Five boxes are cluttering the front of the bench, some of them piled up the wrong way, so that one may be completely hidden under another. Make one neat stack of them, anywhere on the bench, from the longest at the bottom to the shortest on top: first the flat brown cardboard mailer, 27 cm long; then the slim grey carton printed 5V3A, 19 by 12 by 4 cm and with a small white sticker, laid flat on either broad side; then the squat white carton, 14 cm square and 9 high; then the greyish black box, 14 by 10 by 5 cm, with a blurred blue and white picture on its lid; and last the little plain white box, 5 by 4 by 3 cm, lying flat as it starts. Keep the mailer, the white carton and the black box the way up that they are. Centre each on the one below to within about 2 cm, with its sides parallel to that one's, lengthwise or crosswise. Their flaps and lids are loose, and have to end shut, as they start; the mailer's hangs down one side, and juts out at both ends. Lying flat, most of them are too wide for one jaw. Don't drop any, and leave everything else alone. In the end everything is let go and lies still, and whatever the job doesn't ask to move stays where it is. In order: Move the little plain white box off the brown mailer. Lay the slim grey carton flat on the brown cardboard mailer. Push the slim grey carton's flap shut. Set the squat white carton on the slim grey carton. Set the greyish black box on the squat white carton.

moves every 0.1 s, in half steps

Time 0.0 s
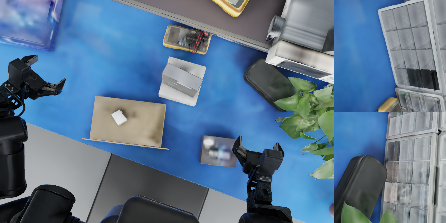C586 R570763250516561578598499481107e548755140 L411762305551560562577501436107e391748192

L509504491
L518506480500504500500
L539522459497508501500
L553534443497510501500
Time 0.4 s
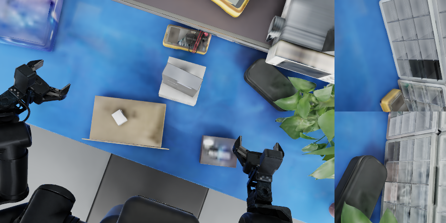C586 R570763250516561578598499481107e548755140 L415764301552560561576501434107e392748189

L567554428497514501489
L572566421496516503489
L574578418495516502485
L571582419495516502491e493462430
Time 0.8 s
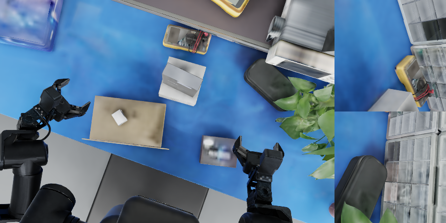C586 R570763250516561578598499481107e548755140 L430777286557561554567502426093e396745173

L573580415493514501491e482456440
L573578411493516501495
L570562418493516501500
L564550426493512501500e481468475
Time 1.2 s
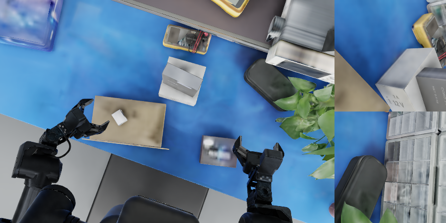C586 R570763250516561578598499481107e548755140 L444791270561564547560501420086e394738164

L546528449498508499500e472470489
L532516460498508499500
L514508480
L505502494
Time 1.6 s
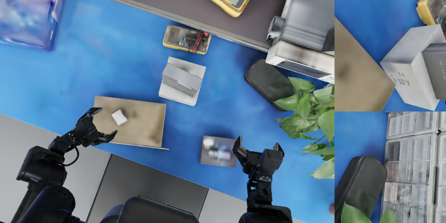C586 R570763250516561578598499481107e548755140 L450794264563564543557500418086e391734162

hold
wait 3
L504506502
L507512503
L516526508500502500491
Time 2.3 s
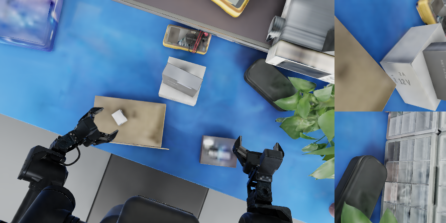C586 R570763250516561578598499481107e548755140 L451795264563564543556500417085e391735163

L524538511500502500491e489514532
L526542510498502499488e490516535
L527542508497502501492
L521530508500500500493
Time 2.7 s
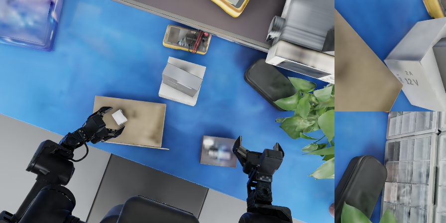C586 R570763250516561578598499481107e548755140 L455803266563565543556500417072e390738168

L514520507
L505510503500500500464
L504502502500500500465e492500507
L502500501500500500476e492498507
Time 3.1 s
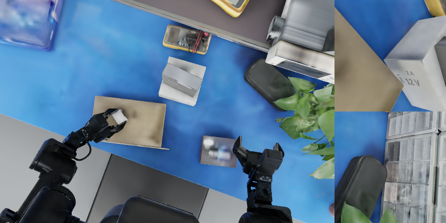C586 R570763250516561578598499481107e548755140 L457805267563564543556500417044e391739170

L500500500500502500491
L500500500500500500493
L500502500500500500493
L500502500500500500494
L500494500500500500504
L500486500500500500490
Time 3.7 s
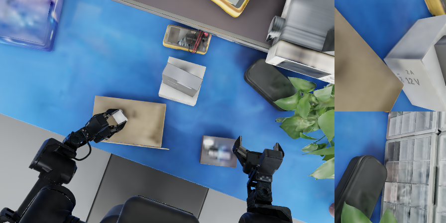C586 R570763250516561578598499481107e548755140 L457805267563565542555500417043e390739170

L500470500
L497460501500500500504
L499454502
L499454502
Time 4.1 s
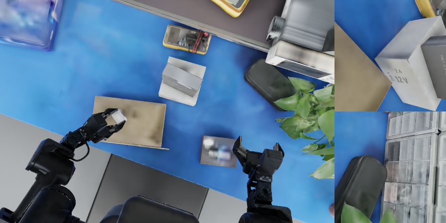C586 R570763250516561578598499481107e548755140 L457797267563565542556500417042e389738169

L499464502
L497476501
L498488499
L500496500
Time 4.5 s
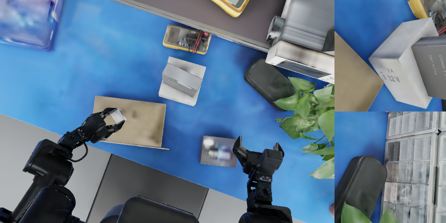C586 R570763250516561578598499481107e548755140 L457793267563564543556500417042e389737169

hold
hold
L510498498500502500500
L520496494500504500500
L546494486500510500500
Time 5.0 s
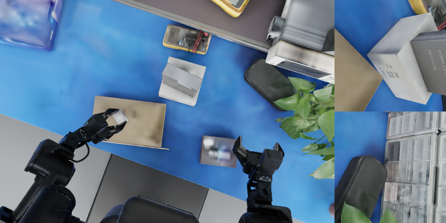C586 R570763250516561578598499481107e548755140 L460793265564565541554500416042e389738170

L565496480500514500500
L588494473501520498500
L599496467501522498500
L607496466501522498500
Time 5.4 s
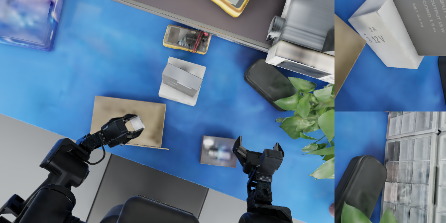C586 R570763250516561578598499481107e548755140 L476793260569565532542500409042e390742177

L609498465501524498500
L609500465502524496500
L607502466501522498500
L605504465500522500500
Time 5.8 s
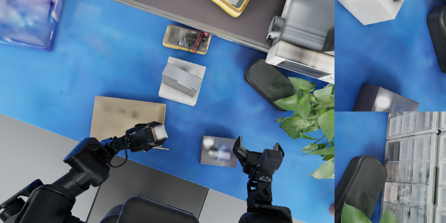C586 R570763250516561578598499481107e548755140 L497794252573565521528500404042e396750188

L608502467501524498500
L607504464501524498500
L607506466501522498500
L607506464501522498500
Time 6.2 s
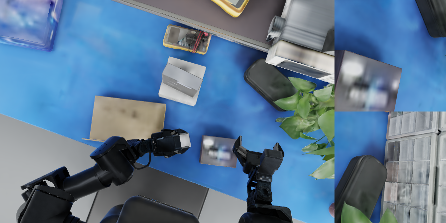C586 R570763250516561578598499481107e548755140 L518796245576565509512499401042e408756198

L605508465501524498500
L605508465501524498500
L603510469502522501500
L591512470500520500500
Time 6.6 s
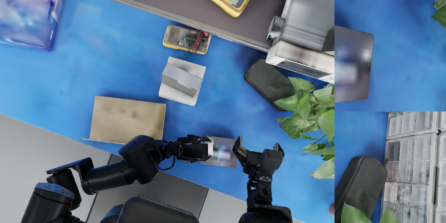C586 R570763250516561578598499481107e548755140 L537798239576565498498499400042e421760206

L578514475501518498500
L554518484501512498500e534498540
L536518488500508500500e521496536
L513520502
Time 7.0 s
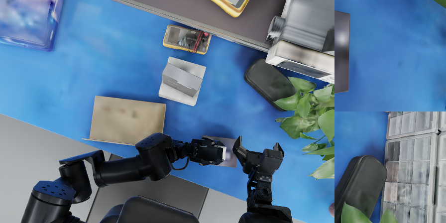C586 R570763250516561578598499481107e548755140 L549802235576564491488499401042e430760213

L504516500
L501512498
L501508498e494498517
L501504498e496498518
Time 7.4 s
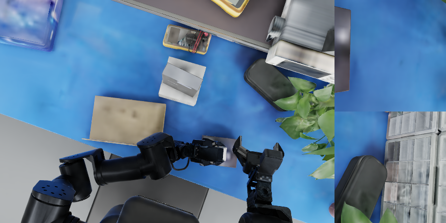C586 R570763250516561578598499481107e548755140 L549804234576564490488499401042e430760214

L500502504
L501502503
hold
hold
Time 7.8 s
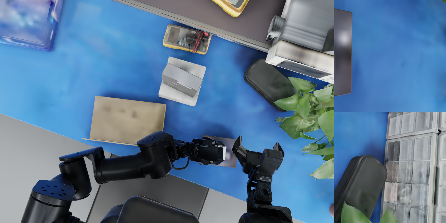C586 R570763250516561578598499481107e548755140 L549804235576565491488499401042e430759215

hold
L500500500500500500507
hold
hold
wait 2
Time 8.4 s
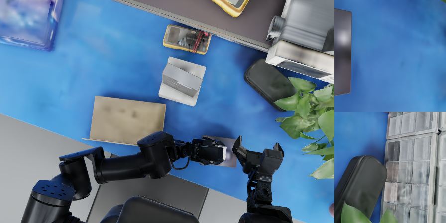C586 R570763250516561578598499481107e548755140 L549804235576564491488499401043e430759215

L500500500500500500514
L500500500500500500507
hold
hold
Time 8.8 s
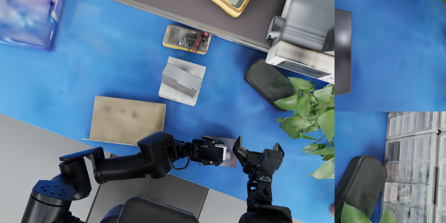C586 R570763250516561578598499481107e548755140 L549804235576564491488499401050e430759216

hold
hold
L500498500500500500512
L500494500500500500512
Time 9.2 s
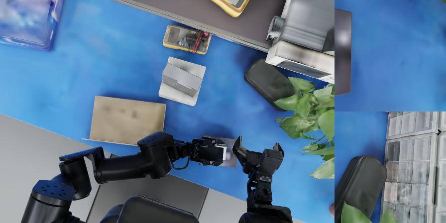C586 R570763250516561578598499481107e548755140 L549804235576564491488499401056e430759216

L497478501500500500515
L497466501500500500509
L492442507501500498507e492494527
L484424515e489492537
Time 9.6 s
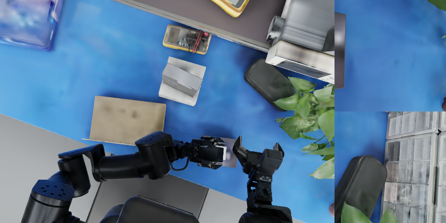C586 R570763250516561578598499481107e548755140 L548798234576565490488498401068e429759218

L472406531
L464398534
L455396548
L453396553
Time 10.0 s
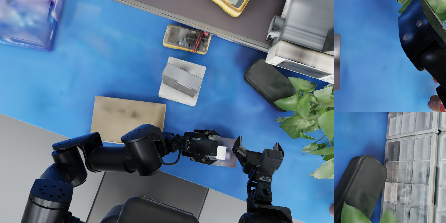C586 R570763250516561578598499481107e548755140 L539776242575565490488498401070e426756227

L449402562
L447406566
L444414573505502504506
L441418578506504510506
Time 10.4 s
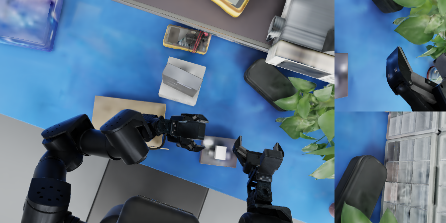C586 R570763250516561578598499481107e548755140 L529761251574566488486498401071e423751238

L440424589510510516506
L440432594511514523500
L439442606515514529500
L441450607514518531500
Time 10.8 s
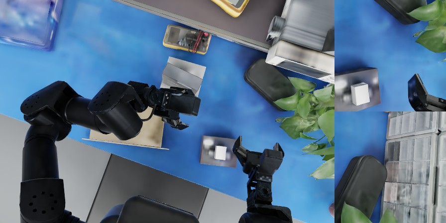C586 R570763250516561578598499481107e548755140 L515748270559579484474500404077e417730261

L448470610514518531500
L453486613515518534500
L467504597512516530500
L481512586510512525500
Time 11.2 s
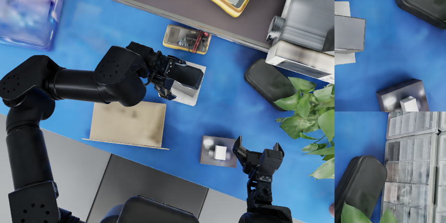C586 R570763250516561578598499481107e548755140 L507746289541590485462501408077e414710272

L492516554505508518500
L502514534503506512500
L504508515501504507500
L502502505
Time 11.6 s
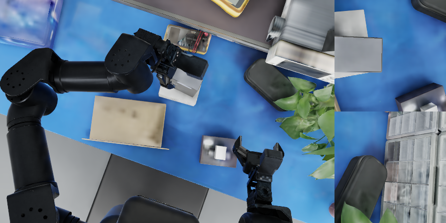C586 R570763250516561578598499481107e548755140 L507749297531594485458500409077e417705274

hold
hold
hold
L502510496
L504518497
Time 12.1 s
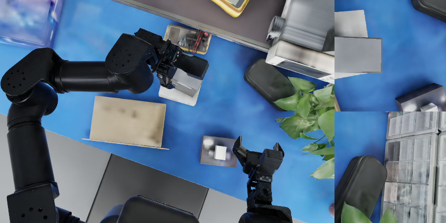C586 R570763250516561578598499481107e548755140 L507749297531594485458500409077e418705274

L506536496500500500488
L509548495500500500488
L503536493500502500492
L502522496500502500494
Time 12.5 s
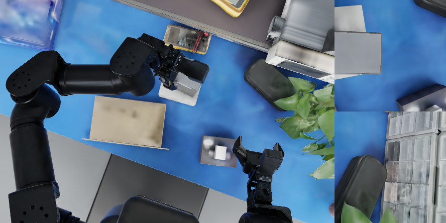C586 R570763250516561578598499481107e548755140 L508756296531594485457500410065e418709273

L503520499
L501516498500498500463
L501508498497500501465
L500500500500500500476
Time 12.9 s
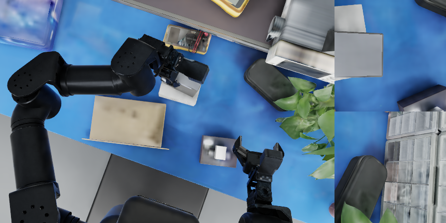C586 R570763250516561578598499481107e548755140 L508758296531594485457500410040e419709273

L500500500500500500488
L501500498500500500488
L500500500500500500488
L500492500
L500484500
L500472500
L502464501
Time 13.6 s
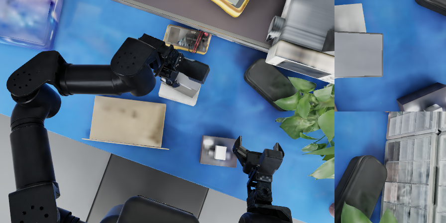C586 R570763250516561578598499481107e548755140 L508757296530594485457499410040e419708273

L503464504
L503470504
L502482501
L502490501
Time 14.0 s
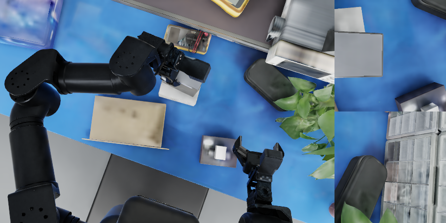C586 R570763250516561578598499481107e548755140 L508752296530594485457500410040e419706274

L502494501
L501494503
L501494503
L502494501
L502496501
hold
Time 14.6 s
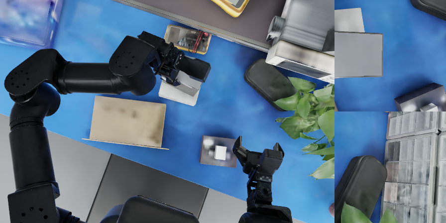C586 R570763250516561578598499481107e548755140 L508751296530594485457500410040e418706274

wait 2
L494498495502504496490
L488494492503508495490
L472494485505514489490
L461492475508520484490
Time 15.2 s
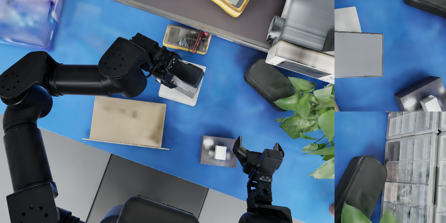C586 R570763250516561578598499481107e548755140 L505749293535592485449506414040e411707272

L449496467510524483490
L444500465511528481490
L442506464511528481490
L439510465509526480490
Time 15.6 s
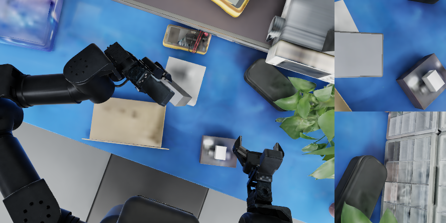C586 R570763250516561578598499481107e548755140 L495748286545588485435521427040e392707263

L440512463509528480490
L439516465511528481490
L441520466511528481490
L441522466509528482490
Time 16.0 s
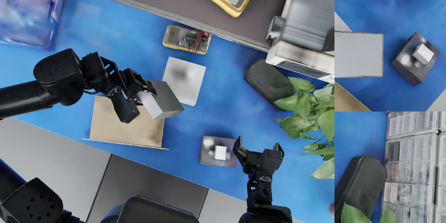C586 R570763250516561578598499481107e548755140 L484750278555581481425538446040e377703251

L439524469509526482490
L440526472509526482490
L442532473509526482490
L445536472509526482490
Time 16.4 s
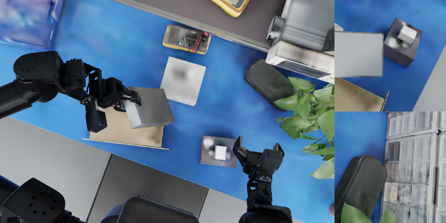C586 R570763250516561578598499481107e548755140 L473755273562575475422553467040e370699244

L447538473509526482490
L449540476509526482490
L454546480507526481490
L458550480507528481490
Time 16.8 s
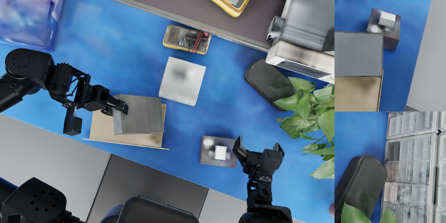C586 R570763250516561578598499481107e548755140 L463763268566568467426566489040e369700242

L469554485507526481490
L477554492508526479490
L486550498506520483490
L493546501503514488490e525552507
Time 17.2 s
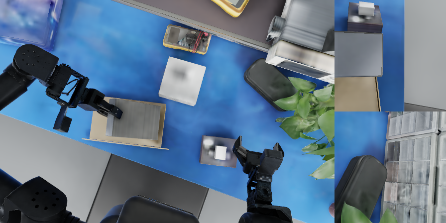C586 R570763250516561578598499481107e548755140 L458774266566563459434575506040e374708245

L497540501501506494508e519542502
L501534498
L495534496497500496521
L494538495499500497520
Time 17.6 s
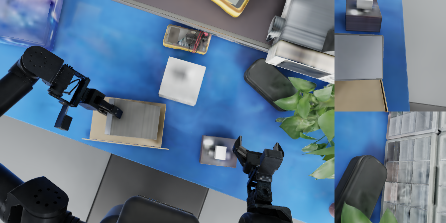C586 R570763250516561578598499481107e548755140 L457781267567561459436576508046e376713245

L490548493498500499530
L490552493498500499519
L490552493497500501514
L487550494497500501505
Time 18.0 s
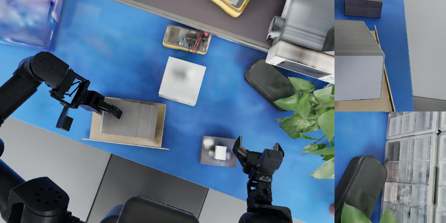C586 R570763250516561578598499481107e548755140 L454792267567562459435576508077e379718245

L486544496e508506506
L484540497e507502508
L478528499
L477518498
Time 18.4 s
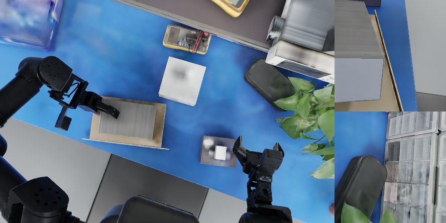C586 R570763250516561578598499481107e548755140 L451799267567561458436576508078e380719246

L474508499
L470504499
L468498498
L470492497
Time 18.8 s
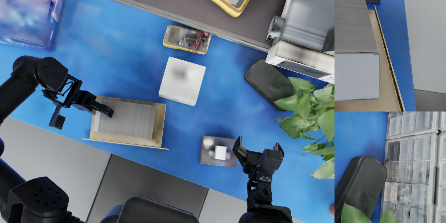C586 R570763250516561578598499481107e548755140 L445799268567561458436576508078e379717245

L482494496
L486484498
L481474498e486470502
L483476499e486468502
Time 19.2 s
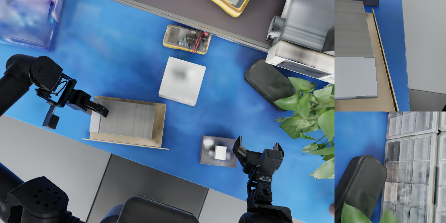C586 R570763250516561578598499481107e548755140 L442795268567561458436576508078e376714245

L487484498
L497490496
L500496496
L498502495
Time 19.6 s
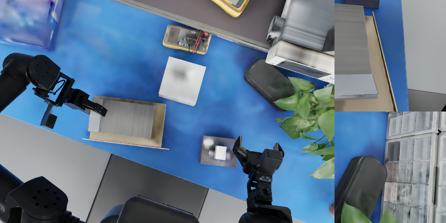C586 R570763250516561578598499481107e548755140 L442793268568561458436576508078e375712246

L496502494
L496502494
L495504496
L497504496
hold
